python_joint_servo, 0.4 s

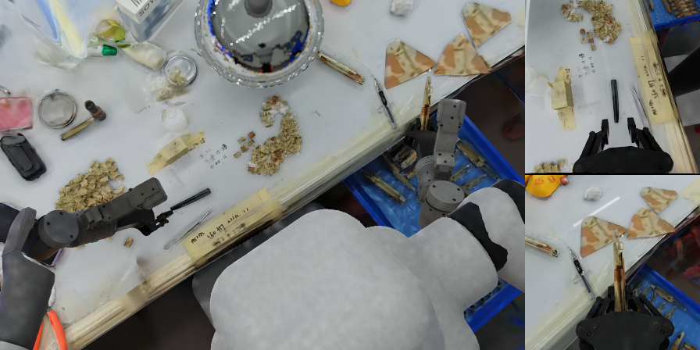R joints -67 27 2 -130 46 -2 -50, 176 -413 58, 57 -52 -64, -65 -76 4, 16. L joints -52 63 81 -103 -27 14 -51, 322 121 75, -7 -62 -78, -99 12 0, 29. Camera 107 29 1121, 15 -10 -98, -55 -83 0
right.servo_j([-1.177, 0.475, 0.031, -2.274, 0.811, -0.031, -0.866])
right.gripper.move(0.016)
left.servo_j([-0.905, 1.095, 1.409, -1.801, -0.479, 0.246, -0.886])
left.gripper.move(0.029)

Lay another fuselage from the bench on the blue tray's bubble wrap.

right.servo_j([-1.233, 0.388, 0.006, -2.211, 0.815, -0.155, -0.849])
right.gripper.move(0.000)
